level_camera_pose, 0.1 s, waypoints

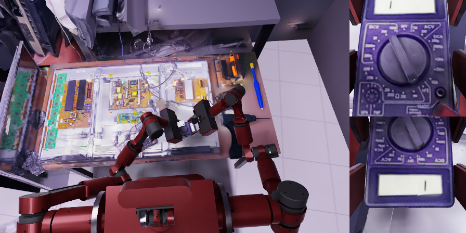R 76 1109 426, -53 84 -13, -24 0 97, 72. L 24 1110 412, 52 84 13, 25 -1 -97, 75. Camera 1244, -1 92 40, 100 1 0
R519777356447584487476500597072 L506777353552584513525499403075

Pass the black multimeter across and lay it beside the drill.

R519777356447584488477500597032 L506778353553584513525500403035
